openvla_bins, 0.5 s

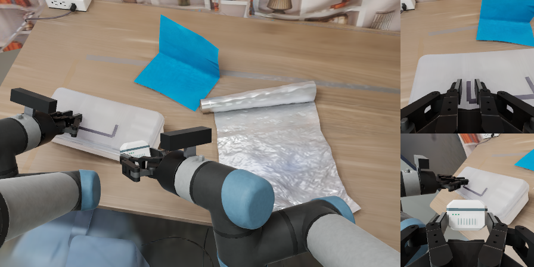R -119 46 718, -67 -17 72, 74 -14 66, 57. L -316 -40 886, 26 -23 94, 93 31 -19, 20. Camera 873, 0 -50 -86

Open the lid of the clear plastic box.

128 128 128 128 128 128 52 128 128 127 128 128 128 1
